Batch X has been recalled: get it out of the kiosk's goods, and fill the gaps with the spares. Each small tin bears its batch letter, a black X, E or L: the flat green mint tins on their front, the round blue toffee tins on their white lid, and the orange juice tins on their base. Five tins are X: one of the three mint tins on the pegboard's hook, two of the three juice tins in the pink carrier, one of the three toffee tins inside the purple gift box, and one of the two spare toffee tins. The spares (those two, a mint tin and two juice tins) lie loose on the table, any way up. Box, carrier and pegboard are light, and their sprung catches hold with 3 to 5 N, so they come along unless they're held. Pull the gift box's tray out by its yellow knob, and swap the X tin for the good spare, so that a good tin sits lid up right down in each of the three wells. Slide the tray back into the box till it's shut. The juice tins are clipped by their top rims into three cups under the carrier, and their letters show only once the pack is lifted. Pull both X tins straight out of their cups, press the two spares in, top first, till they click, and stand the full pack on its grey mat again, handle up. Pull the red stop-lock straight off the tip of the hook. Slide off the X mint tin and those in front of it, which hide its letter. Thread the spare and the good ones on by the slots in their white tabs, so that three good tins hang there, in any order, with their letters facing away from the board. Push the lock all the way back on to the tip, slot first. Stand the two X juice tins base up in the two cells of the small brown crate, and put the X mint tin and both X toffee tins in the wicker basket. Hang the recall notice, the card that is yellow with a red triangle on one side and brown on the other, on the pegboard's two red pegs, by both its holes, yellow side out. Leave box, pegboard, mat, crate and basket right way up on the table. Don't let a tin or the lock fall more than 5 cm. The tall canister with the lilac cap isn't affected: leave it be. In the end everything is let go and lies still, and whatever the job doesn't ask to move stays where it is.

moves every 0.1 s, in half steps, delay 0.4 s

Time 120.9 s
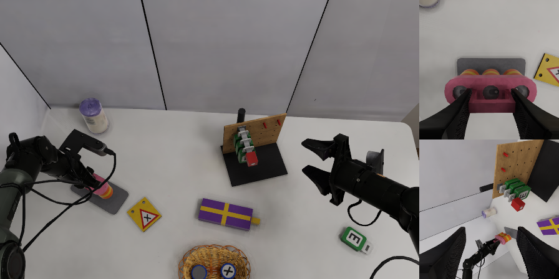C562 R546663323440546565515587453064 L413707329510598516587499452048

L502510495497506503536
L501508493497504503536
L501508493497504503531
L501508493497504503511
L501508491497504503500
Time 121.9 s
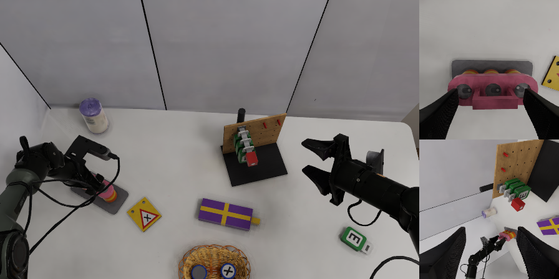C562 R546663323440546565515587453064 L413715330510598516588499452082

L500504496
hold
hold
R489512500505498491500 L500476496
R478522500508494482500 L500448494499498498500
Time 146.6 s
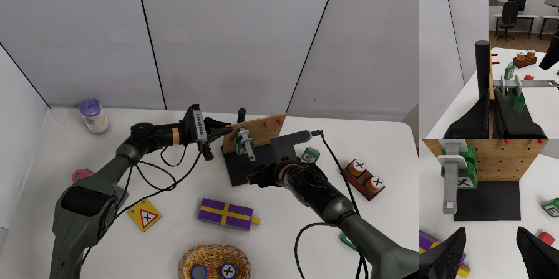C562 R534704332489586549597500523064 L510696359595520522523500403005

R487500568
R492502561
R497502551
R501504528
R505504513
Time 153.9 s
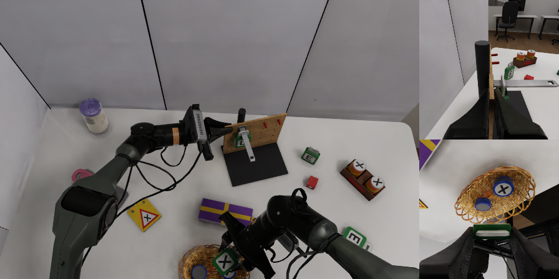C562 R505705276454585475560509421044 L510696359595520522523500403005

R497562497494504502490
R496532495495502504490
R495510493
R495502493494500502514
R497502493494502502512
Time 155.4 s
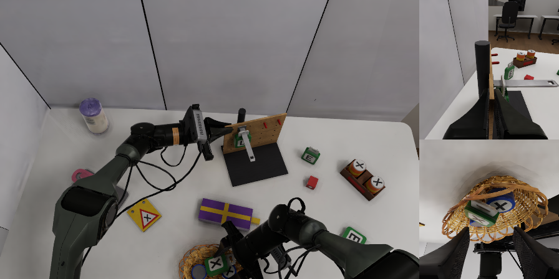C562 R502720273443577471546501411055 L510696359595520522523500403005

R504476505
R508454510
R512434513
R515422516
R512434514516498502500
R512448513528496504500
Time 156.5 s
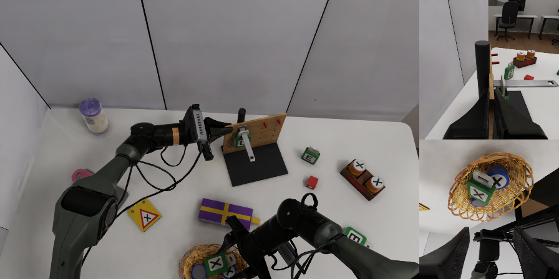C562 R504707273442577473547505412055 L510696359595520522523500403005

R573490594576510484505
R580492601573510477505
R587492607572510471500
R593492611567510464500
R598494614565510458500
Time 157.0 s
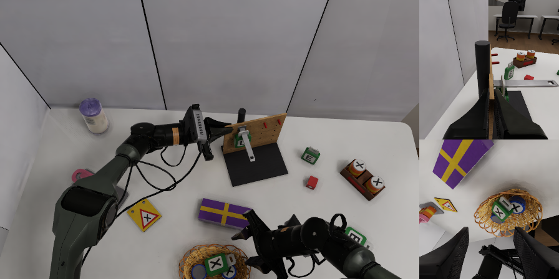C562 R513705282442581505546537420056 L510696359595520522523500403005

R599494617560508452500
R601498617555506445500
R602502612549506439500
R600498613545504436500
R596494614541504431500
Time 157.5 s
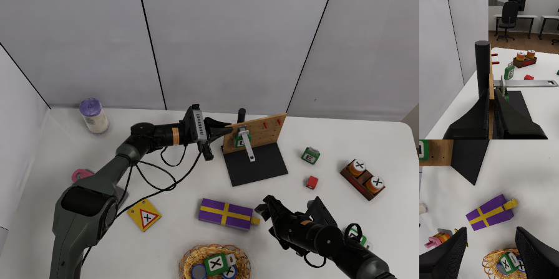C562 R530707303461579546554561442061 L510696359595520522523500403005

R594492611538506433500
R590494604533504428500
R586494599530504430500
R573494589525502429500
R563494580523502430500
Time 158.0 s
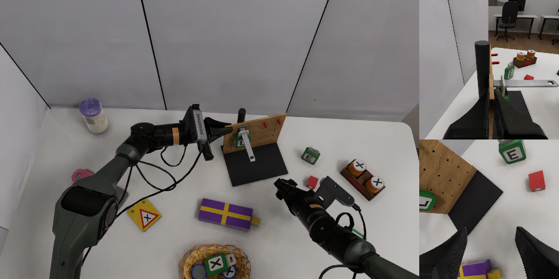C562 R547711320488574566573551455061 L510696359595520522523500403005

R548494565518500439500
R535494555515500446500
R523498547512500465500
R519502542511502480500
R513494532510502492500
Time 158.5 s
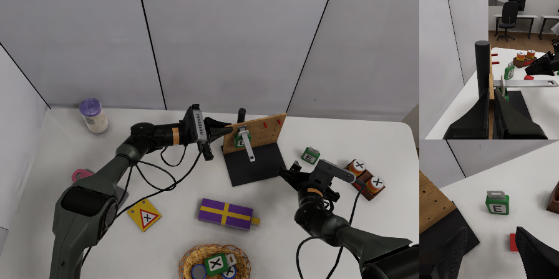C562 R563716338522560577591515462061 L510696359595520522523500403005

R506484526511500495500
R505476522512500497500
R502474521512500497500
R503474518512500497500
R503474518511500495500
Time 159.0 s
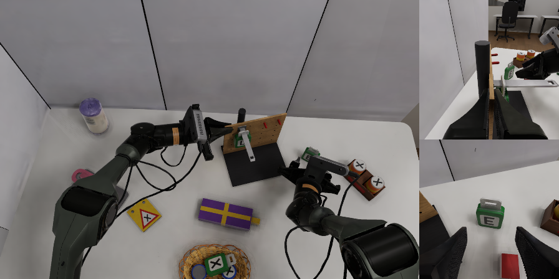C562 R567721343532555577593499462061 L510696359595520522523500403005

R502478514509500496500
R502484510
R502492504
hold
hold
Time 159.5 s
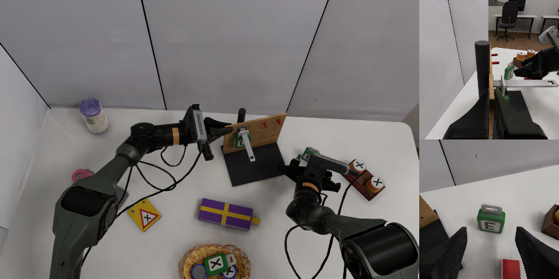C562 R567719345532552579593500462061 L510696359595520522523500403005

hold
R494504502500508500500
R488510503498516501500
R491514504497526499500
R492518501496532500500
R507532512496524502500
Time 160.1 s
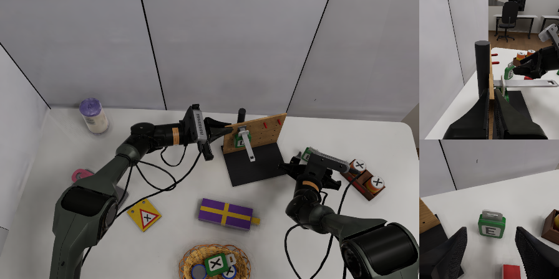C562 R568718346533550580593499462061 L510696359595520522523500403005

R522546521497514503500
R522550523497506503500
R522548523
R511528517
R504514509498498501500
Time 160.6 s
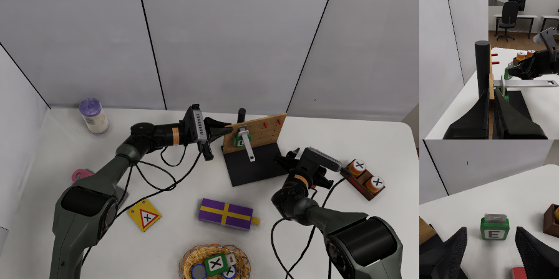C562 R567720349545550574586500449061 L510696359595520522523500403005

R497508503498498501460
R494508500498498501460
R494508500498498501460
R496508500498498501460
R495508498498498501460
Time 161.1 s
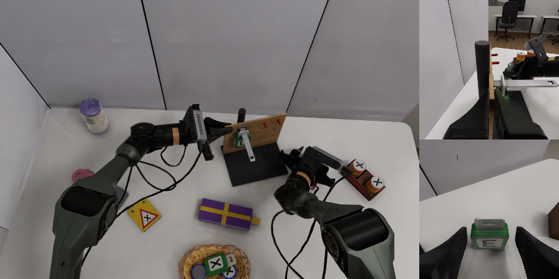C562 R571726353547550573584500446054 L510696359595520522523500403005

R495508498498498501460
R495508498
R497508497
R497506499
R499506498
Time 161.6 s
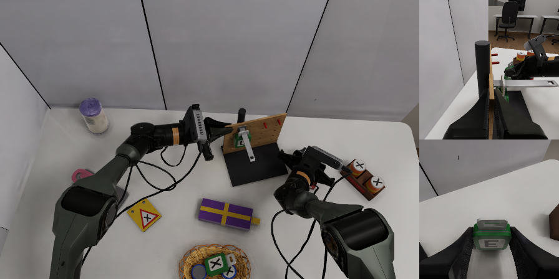C562 R571726353547549573584500446044 L510696359595520522523500403005

R499506498
R499506498
R497506499
R497506499
R499504498
R499504498
R499504498
R499504498
R499504498
R499504498
R499504498
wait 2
R495478498
R491454495499498503490
R491434493498490501490
R494414491502486499490
R462408475507474497490
R431410457510462498490
R400422439512452497490
R383428431513448499490
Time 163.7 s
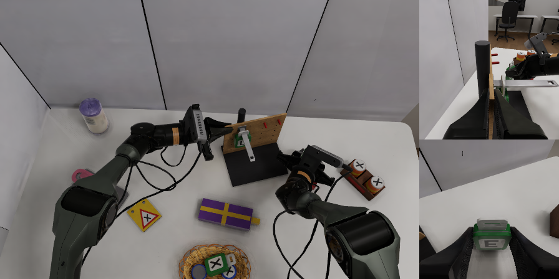C562 R569724351543554573587499450044 L510696359595520522523500403005

R374434428514448498490
R369436426513446501490
R366440436513444501490
R367442444514444503490
R399448479514452503490
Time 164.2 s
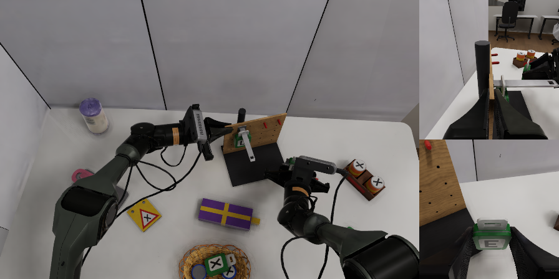C562 R553714339520554581597498477044 L510696359595520522523500403005

R429454507512460504490
R460456535512478504490
R478454552512492504490
R489454548515500505490
R498462533514502503490
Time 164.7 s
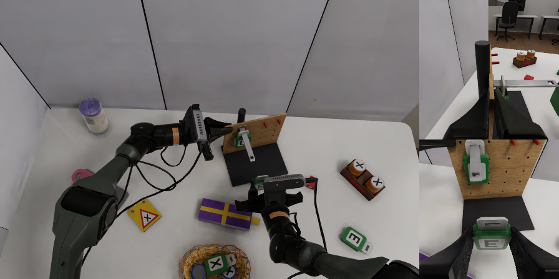C562 R527710326487554583599498517044 L510696359595520522523500403005

R502464521512502504490
R501464519512502504490
R501462519512502504490
R501462519512502504490
R502466516512502504490
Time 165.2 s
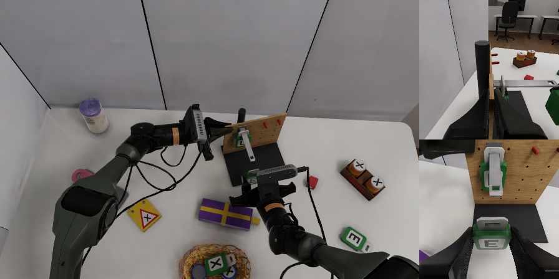C562 R523710330480554582597499524044 L510696359595520522523500403005

R501470513510502503490
R501476508508502503490
R500486504
R501494502
hold
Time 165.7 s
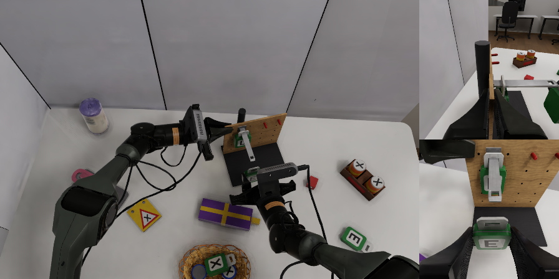C562 R523708331480552583597499524044 L510696359595520522523500403005

hold
hold
hold
R500500511500502500490
R502498521499504503490
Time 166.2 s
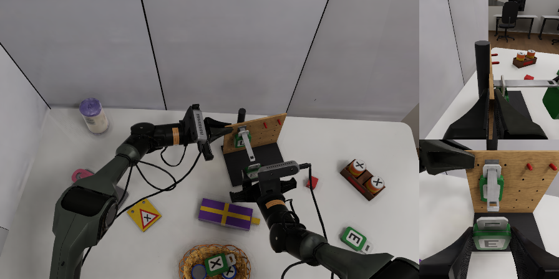C562 R523705332480550584597500523044 L510696359595520522523500403005

R500500526
R497510525497500499490
R497514514
R499514507
R500514504 L502502495
R499514503 L502502495
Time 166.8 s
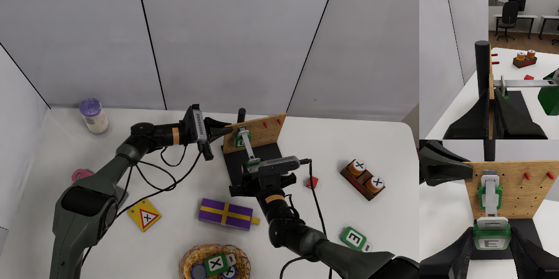C562 R523703336480548586598501522044 L510696359595520522523500403005

R499514503 L502502495
R499512503 L504502494
R501508502 L504502494
R501504502 L504500494
L504500494
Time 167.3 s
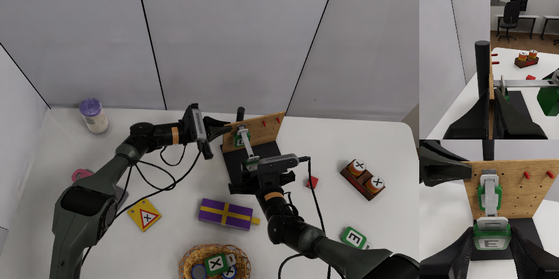C562 R523703337480548585597501522044 L510696360595520523524500403005

L504500494
L504500494
R498498496 L504500494
R498498496 L502500495
R498498496 L502500495
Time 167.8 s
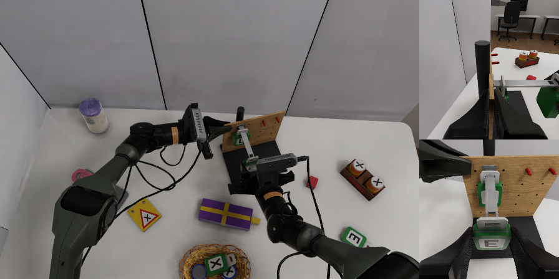C562 R523705337480549585597500522044 L510696360595520524524500403005

R498498496 L502500495
R498498496 L503500497
L503500497
L503500497
L503500497
L503500497
L503500497
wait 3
R497500508500498500490
R492500516500494500490
R488500529
R486498540
R485498554
R485498558
R485498554
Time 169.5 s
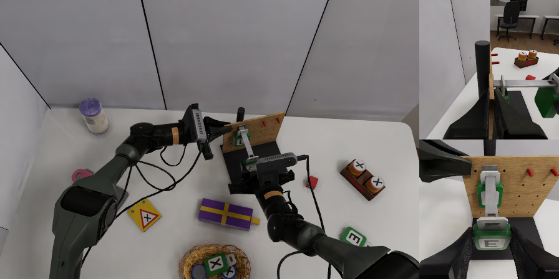C562 R523705338480550584597500523044 L510696359595520523524500403005

R486498546
R491498532
R494498517
R496500510
R495500509
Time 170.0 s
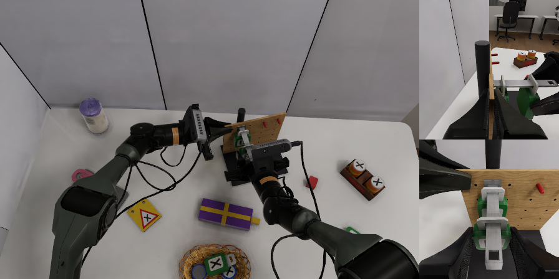C562 R520705347478550584597500525044 L510696359595520523523500403005

R497500508
R497498508
R499500507
R498500505
hold
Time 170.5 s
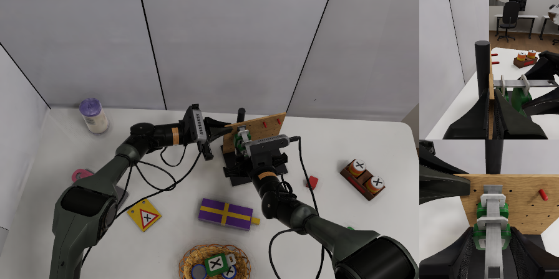C562 R519705349478550584597500526044 L510696359595520523523500403005

hold
hold
hold
R500500500500502500520
R500500500500502500520
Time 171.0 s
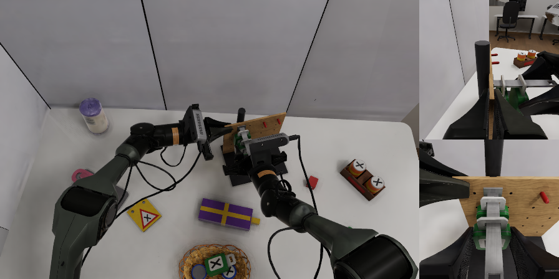C562 R519705350478549584597500525044 L510696359595520523523500403005

R500500500500502500517
R501504497
R501504497
R500504496
R500504496
R499486477500498500500
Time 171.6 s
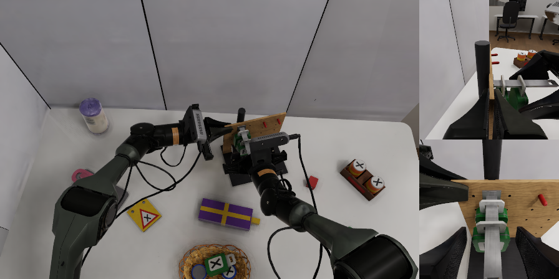C562 R519704351479549584597500524062 L510696359595520523523500403005

R498470458503496501500
R501458450500498506500
R506450452497500514500
R528448456489508526500
R545450458483514537500
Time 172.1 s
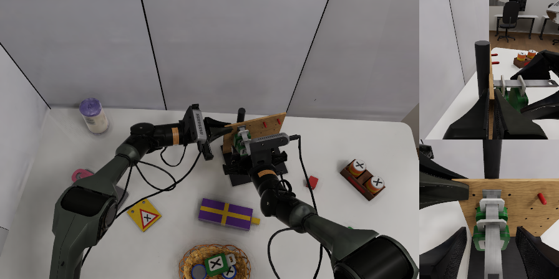C562 R519704349478549584597500525062 L510696359595520523523500403005

R563464447471522546500
R579476440464528549500
R586492431459530549500
R593504426459534549500
R594512423459538549500
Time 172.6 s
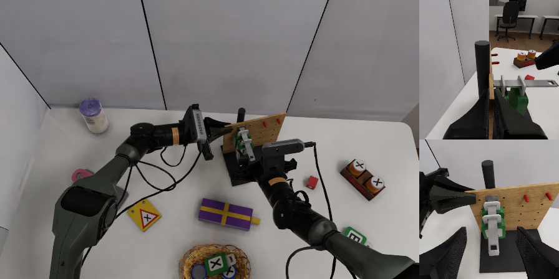C562 R523692340475548584597515520062 L510696359595520523523500403005

R596516422461540548500
R594520423460544546500
R592522424462546545500
R589526427463548543500
R587528428464548538500
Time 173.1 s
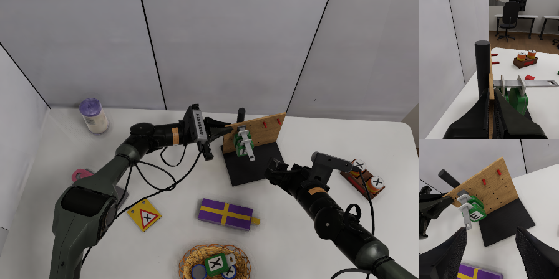C562 R541688328477559577588547490062 L510696359595520523523500403005

R585530429465550536500
R582530430467550535500
R579532434467552535500
R575534435469552534500
R571536437467554535500
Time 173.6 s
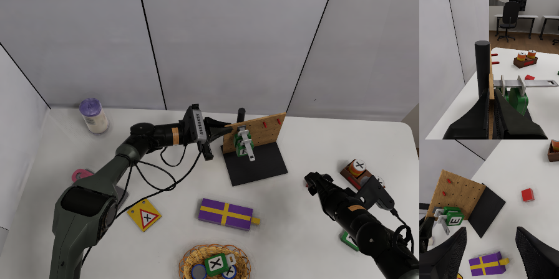C562 R560691315483570570559564451062 L510696359595520523523500403005

R568538438467554535500
R562540440467552535500
R558540442467552535500
R554544446465552536500
R549548450464552538500
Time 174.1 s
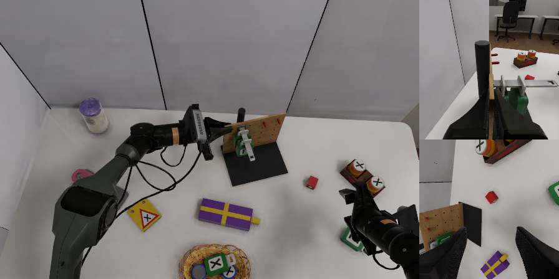C562 R577695304490579560519561423062 L510696359595520523523500403005

R545550456462548539500
R540552460460546540500
R531556464458542541500
R521560468456540541500
R509562475459532538500
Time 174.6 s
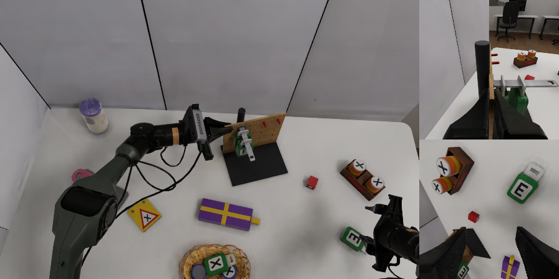C562 R590702295491588547474543414062 L510696359595520523523500403005

R501560480462524535500
R493556488475514523500
R490550491486506512500
R490532491491502506500
R493518492495500504500
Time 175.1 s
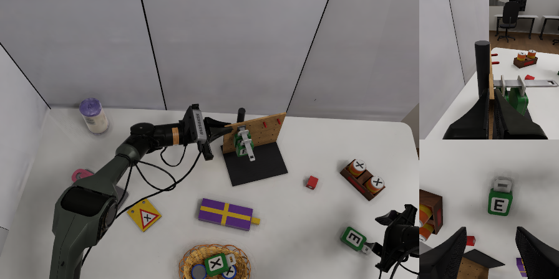C562 R596713291479594528443511419062 L510696359595520523523500403005

R490510491495500504500
R487508490496500506500
R489508489496500506500
R489508489496500506500
R489508489495500504500
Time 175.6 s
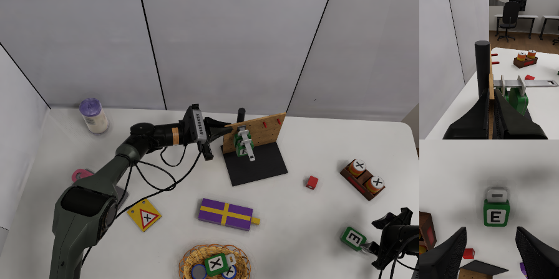C562 R596720291475594522439503421062 L510696359595520523523500403005

R493504492
R493502494
R497500497
R497500497
hold
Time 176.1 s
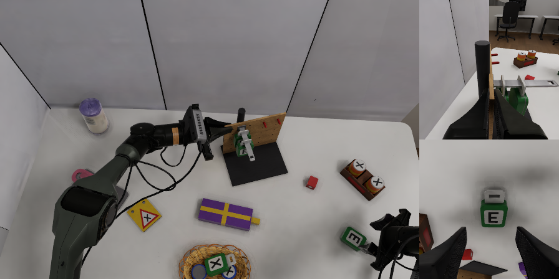C562 R596721291474594522439501421062 L510696359595520523523500403005

hold
hold
hold
R498518501
R493536505
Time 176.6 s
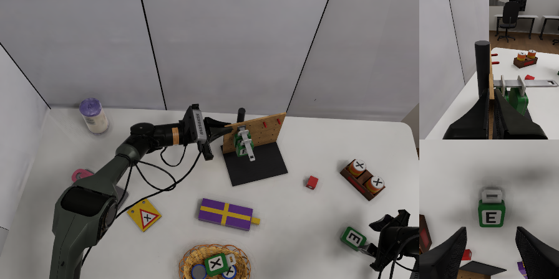C562 R595721290473594521439500421062 L510696359595520523523500403005

R492554507
R494560513
R500554515505502496500
R502546514505502496500
R502526510
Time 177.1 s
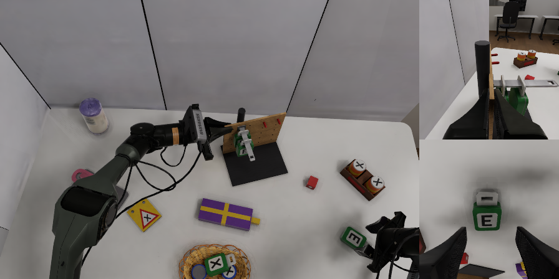C562 R593724289471594519440497420062 L510696359595520523523500403005

R505512507
R507504506503502497460
R507502506503502497460
R507502506503502497460
R506502504501502497460
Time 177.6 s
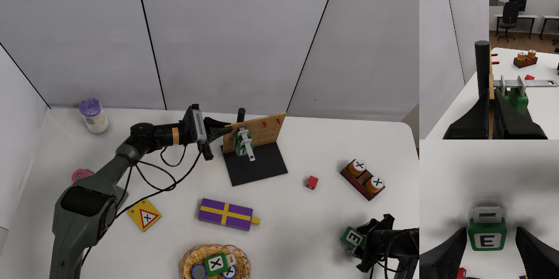C562 R592733291472594519439498421062 L510696359595520523523500403005

R506502504501500497460
R503502503502500499460
hold
hold
hold
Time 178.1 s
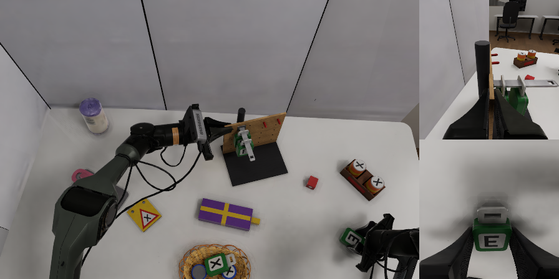C562 R592733291472594520439499421044 L510696359595520523523500403005

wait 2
R503474501
R502448504
R498436501503496497490
R495432498506492493490
R491444504514478481490
R486454508522466469490
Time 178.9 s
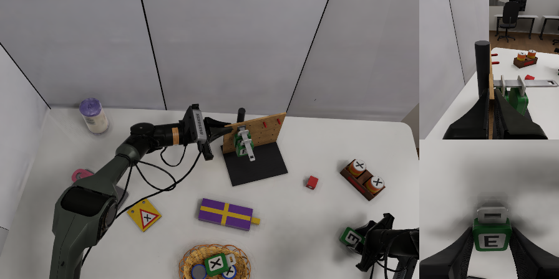C562 R592733291472594521439499421044 L510696359595520523523500403005

R474462511526454463490
R470466516529450460490
R463468521529446460490
R458470524529444460490
R453470523530444462490
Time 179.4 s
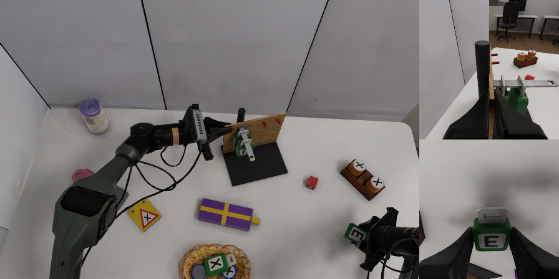C562 R591724292478594525445509417044 L510696359595520523523500403005

R450472525529444465490
R447472528529444465490
R444472531529444465490
R440470533530444466490
R438470534531442466490
